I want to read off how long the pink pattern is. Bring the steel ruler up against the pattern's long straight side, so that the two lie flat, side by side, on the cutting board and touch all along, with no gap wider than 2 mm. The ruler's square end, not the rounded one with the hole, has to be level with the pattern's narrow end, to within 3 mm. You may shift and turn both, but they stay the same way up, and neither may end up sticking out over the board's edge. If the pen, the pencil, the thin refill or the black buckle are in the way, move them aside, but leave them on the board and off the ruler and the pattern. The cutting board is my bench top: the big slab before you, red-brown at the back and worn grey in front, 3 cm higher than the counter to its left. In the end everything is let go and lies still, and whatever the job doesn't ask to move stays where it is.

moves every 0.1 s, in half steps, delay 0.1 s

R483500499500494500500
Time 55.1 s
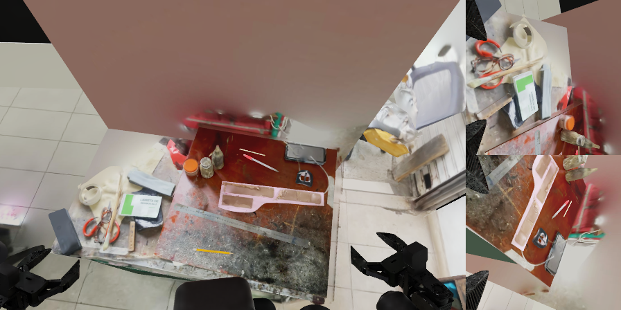C562 R604731306466558574591501541095e596743209 L386733296527558577594500467095e403744199

R463502499499488502500
R433504499499478502500
R413506500497470501500e507488488
R392510499496464500488e520482489
R382514495493460497488
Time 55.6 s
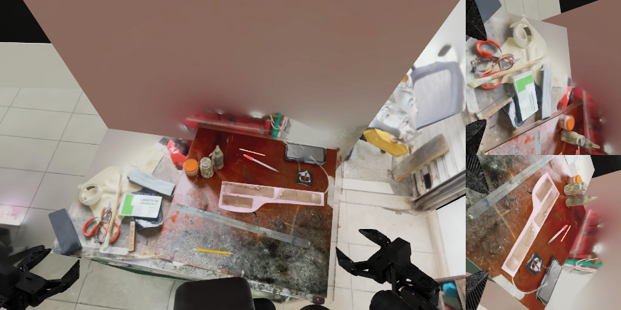C562 R588732306452558566582503557094e597742210 L386733296527558577594500467095e403744199

R373516496492458492478
R373518497493458491483
R369520496492456488474
R372522495490458483480e570456595
R373526496490458474471e576440642
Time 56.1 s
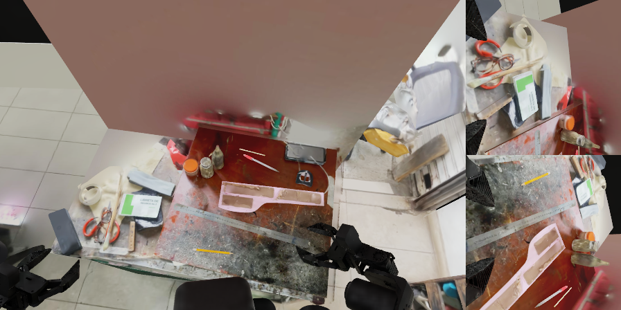C562 R556737305437566540557504582065e607736220 L386733296527558577594500467095e403744199

R382528497493454471479
R432510501496474479487
R439512506494484469483e550342663
R411526505491476455486e498312741
R386542497486468431490e420278816
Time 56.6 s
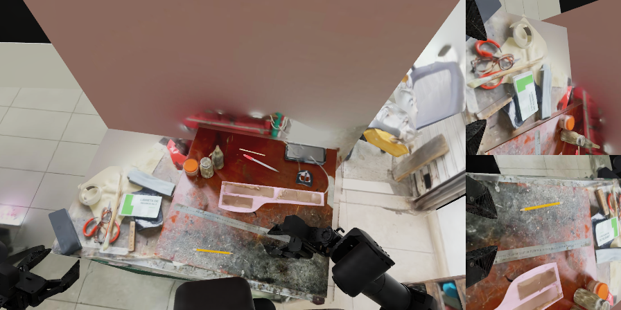C562 R529746304440578517531504595032e617719254 L386733296527558577594500467095e403744199

R383554498485464409500e333238842
R406562501487466390500e278210823
R436576512493470371500e223186794
R484582528502480364500e220186741
R528588551513488360500e225194684
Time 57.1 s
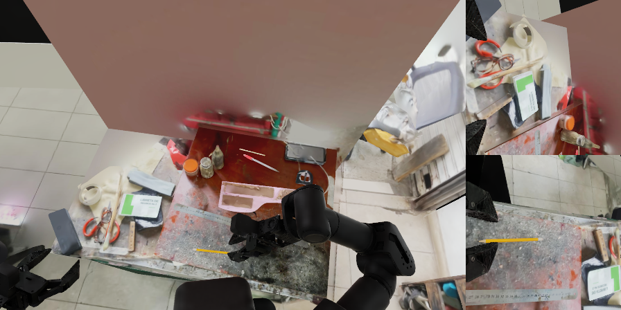C562 R502748296445583494509513599029e603705286 L386733296527558577594500467095e403744199

R565576572522498374500e273232622
R586556589529506397500e331284569
R579528589530510430500e395352527
R541502557520506469500e455430503
R508496517505500493500
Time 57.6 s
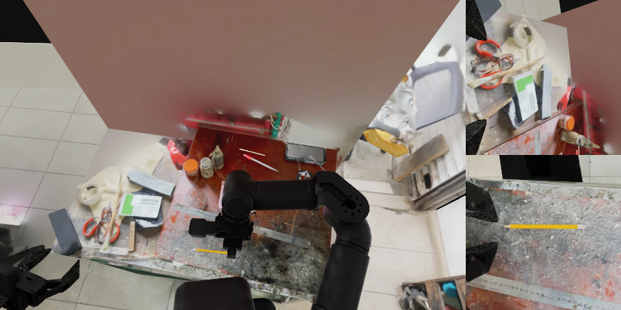C562 R507759303499600499510501600029e573672307 L386733296527558577594500467095e403744199

hold
hold
hold
hold
R486500496
R472500494
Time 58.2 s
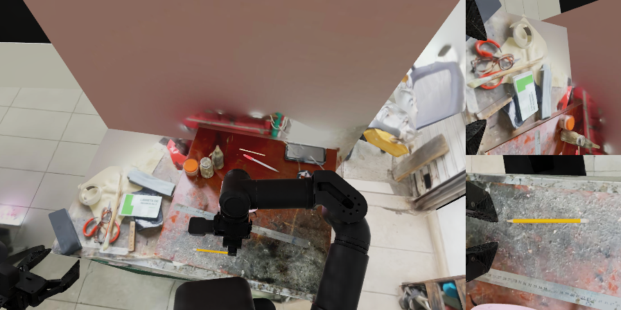C562 R507759304500600500510500600029e571670307 L386733296527558577594500467095e403744199

R456504492
R443508491e443468501
R438524488e434474502
R440536494
R460548492
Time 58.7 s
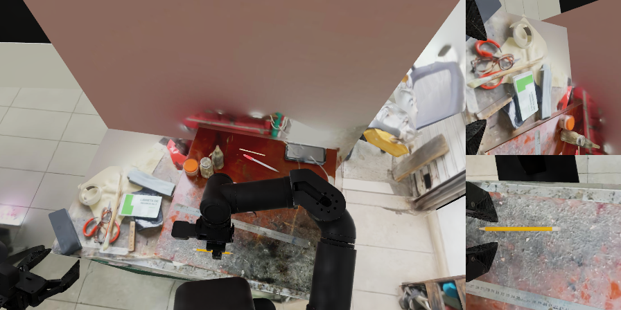C562 R494762302500600500510500600029e560667308 L386733296527558577594500467095e403744199

R479556493500500500500
R493546495
R500534496
R500520500
R501514498
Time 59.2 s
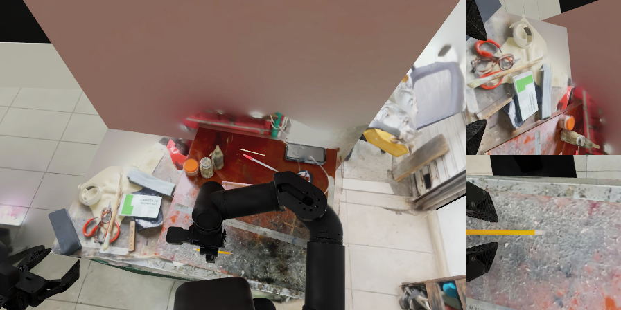C562 R490772301500600500510500600029e554673309 L386733296527558577594500467095e403744199

R498506499
Re498492499
R500500500500502500492
R501498503500500500492
R502498501500500500487
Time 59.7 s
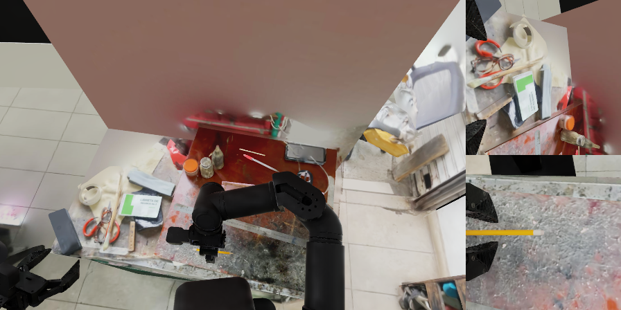C562 R490773301500600500510500599025e553673309 L386733296527558577594500467095e403744199

R502498501500500500491
R502498501500500500486
R500498500500500500490
R500498500500500500494
hold
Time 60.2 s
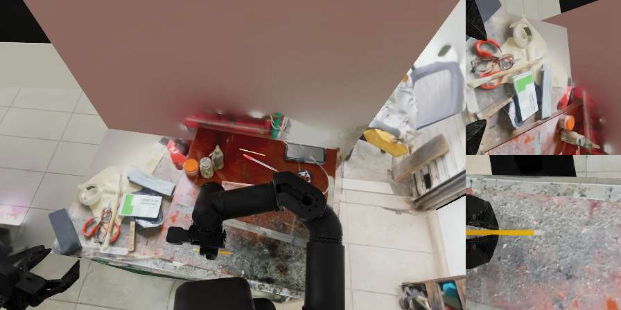C562 R490773301500600500510500599007e553673309 L386733296527558577594500467095e403744199

R500494500
R500488500
R499478502
R501470503
R501480503
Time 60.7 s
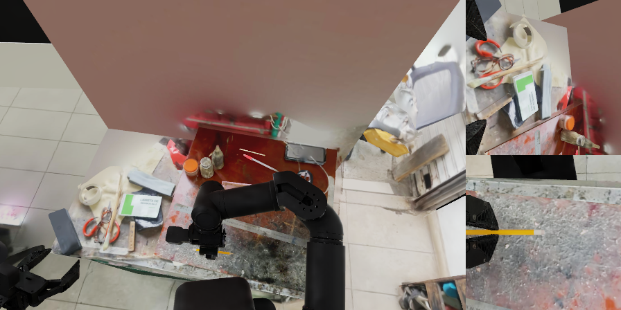C562 R490770300500600499510501600006e553672309 L386733296527558577594500467095e403744199

R501492503
hold
hold
R515492504
R532486512502502501500
R561482526
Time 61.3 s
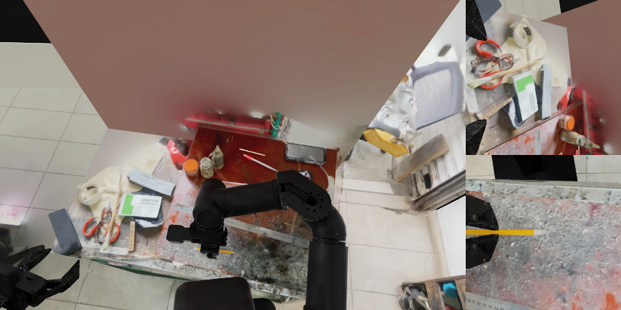C562 R492768301500600499510501599006e557670308 L386733296527558577594500467095e403744199

R585480535500504500500
R607484540e606494481
R621488543e617500470
R630490547502504501500
R626494546502506501500
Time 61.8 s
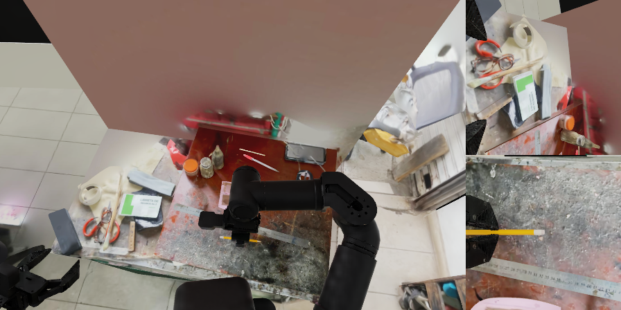C562 R517764311500600500511500599006e580669303 L386733296527558577594500467095e403744199

R627502539499506502500
R625506539e609510429
R629512538499504502500e602482415
R641512541501504498500
R631516535499506497500
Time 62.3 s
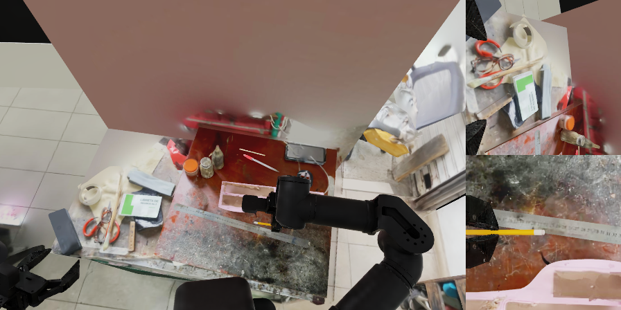C562 R549765323499600500513500599006e606674289 L386733296527558577594500467095e403744199

R608522531501506498500
R571526522501506498500
R544528510498506499500
R517522505
R507516499
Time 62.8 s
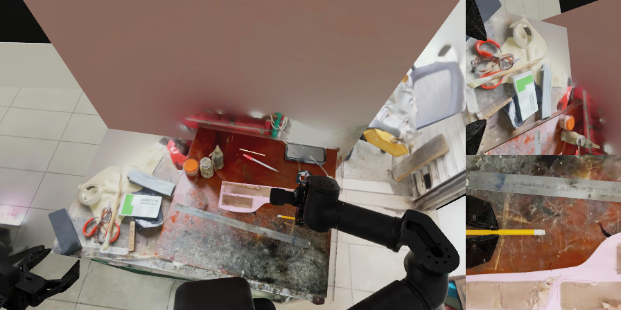C562 R568771329500600501517499599006e616673277 L386733296527558577594500467095e403744199

R501510498
R500506500
R500504500500500500509
R500502500500500500509
R500498500500500500514
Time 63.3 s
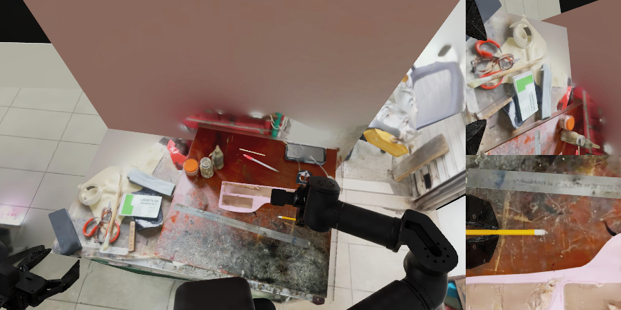C562 R569772329500600500517500598010e616674277 L386733296527558577594500467095e403744199

R500496500500500500510
R500484500500500500512
R500474500500500500508
R501480503502500501506
R501492503
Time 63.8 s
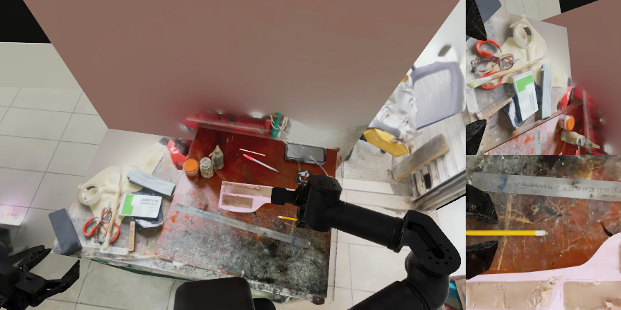C562 R569769329500600501517499598026e616673277 L386733296527558577594500467095e403744199

hold
hold
hold
R488492512500498500517
R475484528500496500517
R448482560500494500540
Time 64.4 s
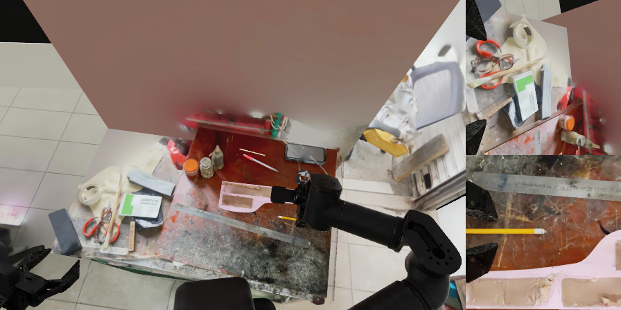C562 R567768331500600500517500599035e614672279 L386733296527558577594500467095e403744199

R430486581498494499540
R422496590498492499531
R421508588500492500515e418520574
R441512566501496498505e438526554
R455516539
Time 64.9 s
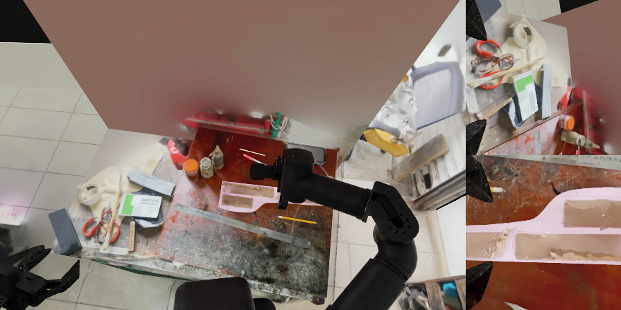C562 R551765351500600501511499599079e599671294 L386733296527558577594500467095e403744199

R479510519
R491504505
hold
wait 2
R499512502499498502500
R499524502
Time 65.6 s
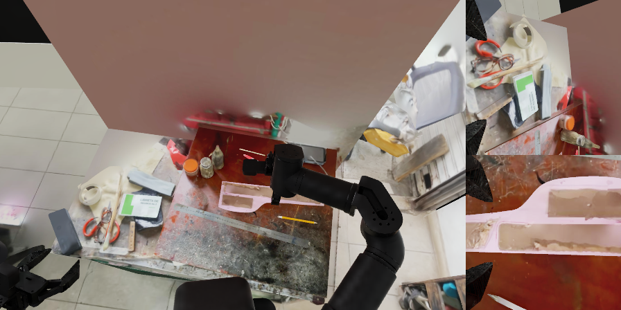C562 R547767355500600500511500599079e594673298 L386733296527558577594500467095e403744199

R503538499
R503546499
R501538498
R501530498
R500518500
